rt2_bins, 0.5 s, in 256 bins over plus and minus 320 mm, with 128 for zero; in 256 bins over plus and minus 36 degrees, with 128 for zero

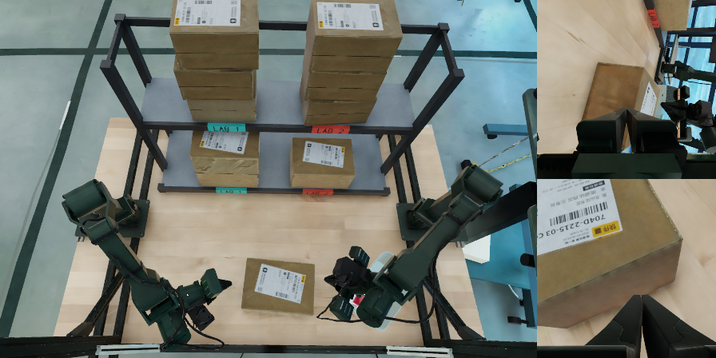R -201 -142 115, 17 63 -75, 88 -44 -17, 0. L -211 133 106, 34 -82 -46, 21 -41 89, 0. Camera -331 45 1028, 43 -2 -90, 0 -100 3

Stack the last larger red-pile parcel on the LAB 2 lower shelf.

0 122 128 121 126 137 120 255 128 128 128 128 128 128 255
